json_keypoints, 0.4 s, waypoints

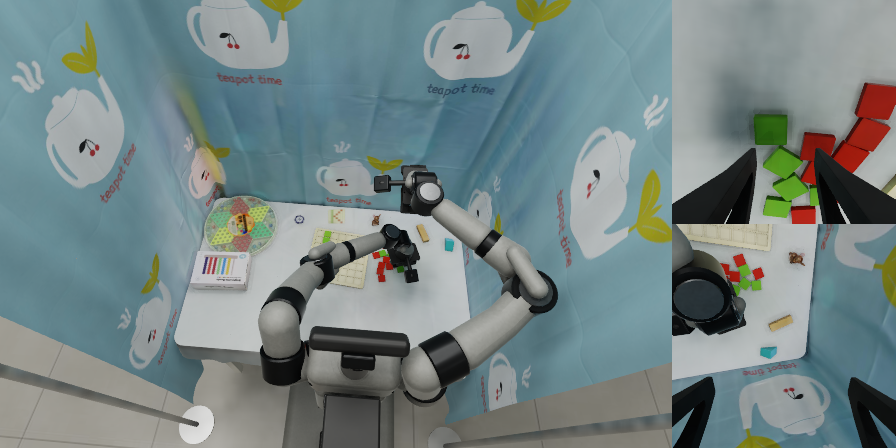R 474 -134 418, 31 0 -95, 95 2 31, 89. L 440 -165 44, -1 1 -100, -27 96 1, 37. Camera -185 45 1314, 52 2 -85, 8 -100 2
{"right": {"points": [437.3, -133.8, 532.5, 422.5, -134.9, 401.5, 526.3, -132.4, 435.2]}, "left": {"points": [440.6, -166.5, 163.8, 432.0, -137.9, 44.1, 447.2, -192.9, 43.5]}}

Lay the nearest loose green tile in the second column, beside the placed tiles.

{"right": {"points": [437.4, -133.8, 532.5, 422.4, -134.8, 401.5, 526.2, -132.4, 435.1]}, "left": {"points": [437.0, -179.0, 145.2, 429.0, -151.0, 25.3, 443.8, -207.2, 25.2]}}
